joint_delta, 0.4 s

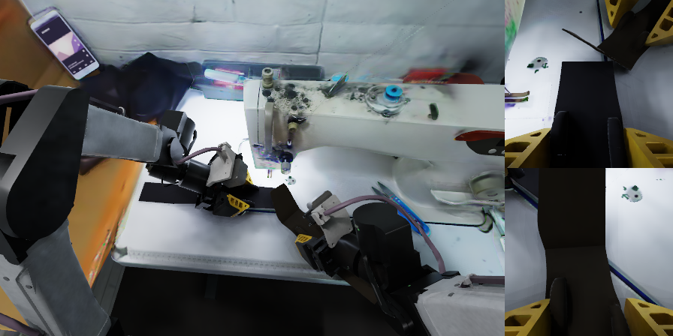R joints 28 87 10 35 -11 -11, 246 -71 13, 55 52 -65, 69 -73 0, 47. L joints -6 115 56 -26 59 83, 308 69 28, -4 -85 -52, -100 4 1, 46. Camera 47 5 567, 51 9 -85, 9 -99 -4

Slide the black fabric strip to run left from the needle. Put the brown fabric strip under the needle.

R500502502500502501497 L504511489528493493497
